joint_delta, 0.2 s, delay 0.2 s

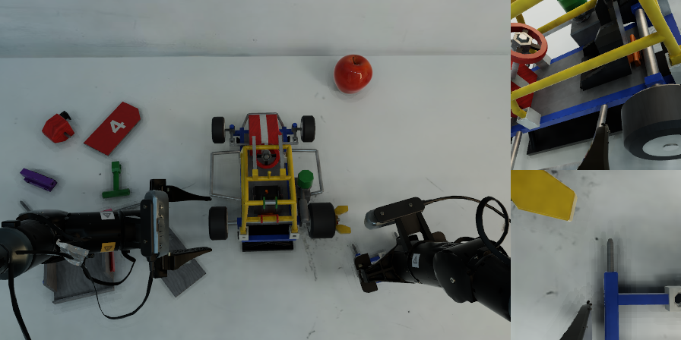R joints 16 98 -45 1 18 -2, 335 -198 24, 37 10 -92, 28 -96 1, 99. L joints 1 113 -55 92 -61 -8, 373 104 82, 26 -86 -43, -87 -2 -49, 72. Camera 97 23 684, 53 0 -85, -1 -100 0

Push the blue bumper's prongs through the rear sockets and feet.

R498524497511477494501 L500500500500500500499
